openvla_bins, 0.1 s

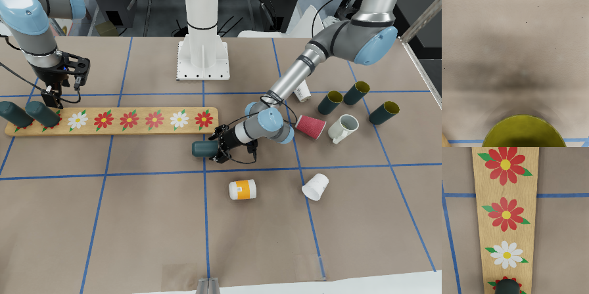R -530 -168 689, -36 40 84, 5 91 -41, 88. L -45 10 852, -69 33 64, 5 91 -41, 88. Camera 810, 5 -41 -91

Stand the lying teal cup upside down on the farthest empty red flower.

128 128 128 128 128 128 255 135 123 121 128 129 128 255
